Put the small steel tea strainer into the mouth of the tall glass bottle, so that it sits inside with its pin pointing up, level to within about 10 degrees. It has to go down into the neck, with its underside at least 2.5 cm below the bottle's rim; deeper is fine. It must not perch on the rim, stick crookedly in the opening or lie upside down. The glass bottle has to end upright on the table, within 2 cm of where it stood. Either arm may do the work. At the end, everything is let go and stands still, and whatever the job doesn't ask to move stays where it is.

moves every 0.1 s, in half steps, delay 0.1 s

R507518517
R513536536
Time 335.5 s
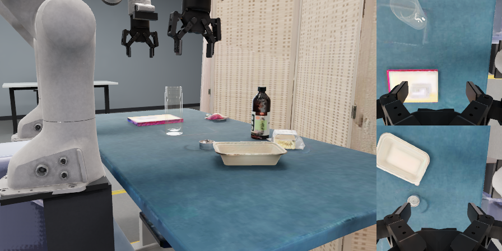C511 R503494457496600497412495453085e402406405 L451492567500600497411498454085e345406517

R519556555501500498460
R522574567502500501460
R520584571502502501460
R520588571502502501460
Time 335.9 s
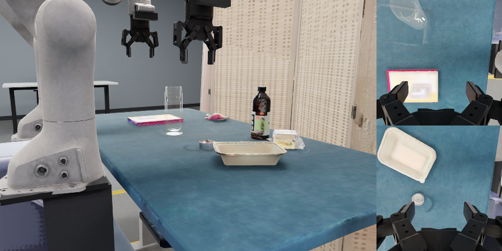C511 R506501464498600498412497452065e408403408 L451492567500600497411498454085e345406517

R521590569502504501460
R519590568502504501461
R518592565502504501469
R518594565502504501478
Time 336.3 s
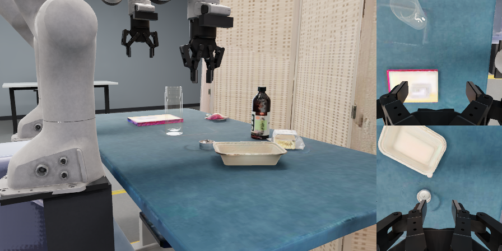C511 R509513473499600499412498452030e419400415 L451492567500600497411498454085e345406517

R519594564502504501487
R516596560
R517598558
R517596554
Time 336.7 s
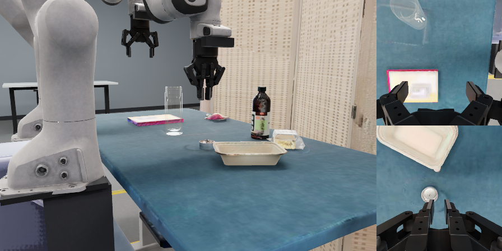C511 R511525480500600499412499452017e431399422 L451492567500600497411498454085e345406517

R514574543
R512568533
R510562528501502498500
R509558522
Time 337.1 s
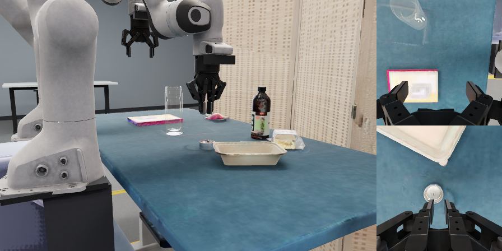C511 R513535485499600500412499452017e441399429 L451492567500600497411498454085e345406517

R506554519
R505544516
R503538515
R504532513
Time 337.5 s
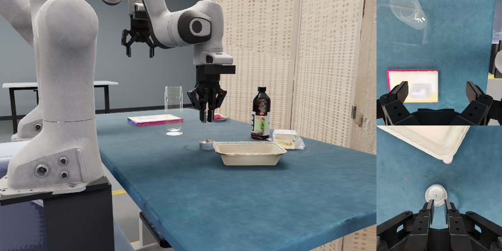C511 R513541486499600500412499452017e446400432 L451492567500600497411498454085e345406517

R503530513
R502530510
R502530510
R502530510
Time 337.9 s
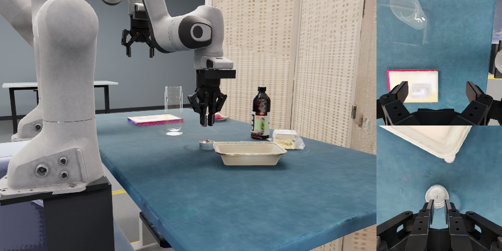C511 R514544487499600500412499452017e449401434 L451492567500600497411498454085e345406517

R502524510
R502518510
R503514508
R503510508
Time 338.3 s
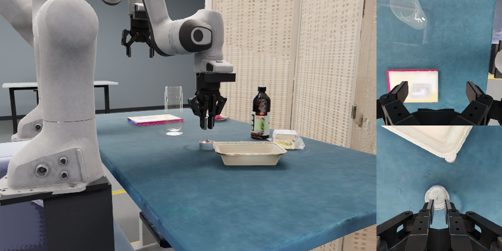C511 R514546487499600500412499453017e451402435 L451492567500600497411498454085e345406517

R501508507
R500506504
R499504502
hold
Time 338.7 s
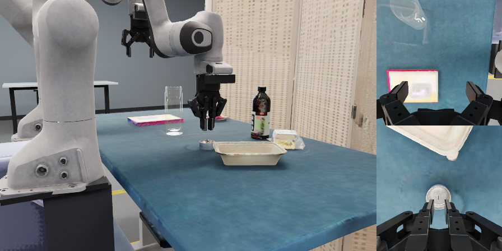C511 R514547488500600500412500453017e452402436 L451492567500600497411498454085e345406517

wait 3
R502510501
R501522503
R501522503
R499528502
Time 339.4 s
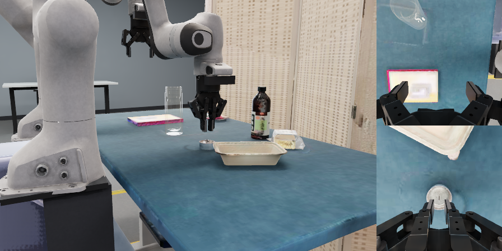C511 R514549488500600500412500453017e453403436 L451492567500600497411498454085e345406517

R501528503
R501526503
R502524501
R502520501
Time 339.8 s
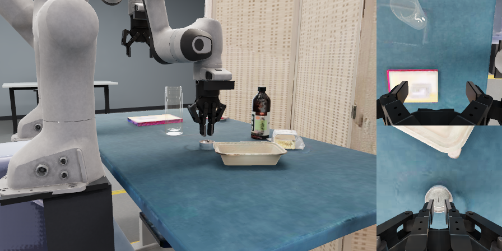C511 R513552489500600500412500453017e456404438 L451492567500600497411498454085e345406517

R503518499
R504518500
R505518498
R505512498
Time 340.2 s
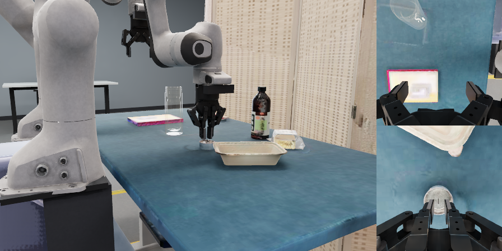C511 R513555489500600500412500453017e458405439 L451492567500600497411498454085e345406517

R504508497
R504504497
R504502497
R504502497
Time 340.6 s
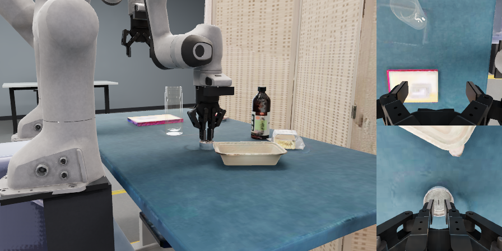C511 R513556489500600500412500453017e459405440 L451492567500600497411498454085e345406517

R504502497
R504502497
hold
hold
hold
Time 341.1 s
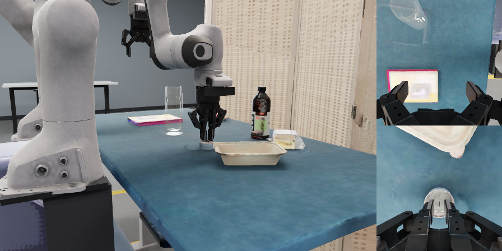C511 R514556488500600500412500453017e459406440 L451492567500600497411498454085e345406517

hold
R500500500500500500483
R500498500500500500483
R500498500500500500485
